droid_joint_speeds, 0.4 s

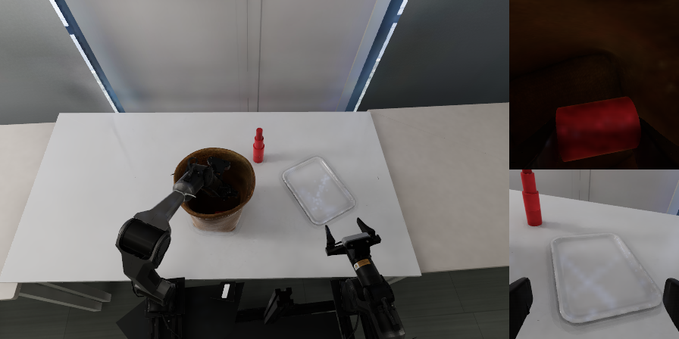R joints 15 0 2 -5 20 1, 179 -264 167, 94 18 -29, 21 -97 8, 100. L joints -24 96 -63 -12 46 3, 323 130 118, 21 -20 -96, -39 -92 11, 53. Camera -141 32 1073, 50 -2 -86, -1 -100 1

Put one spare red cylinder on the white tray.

[0.00, 0.00, 0.00, 0.00, 0.00, 0.00, 0.00, -0.08, -0.21, -0.50, 0.02, 0.44, -0.05, 0.88]
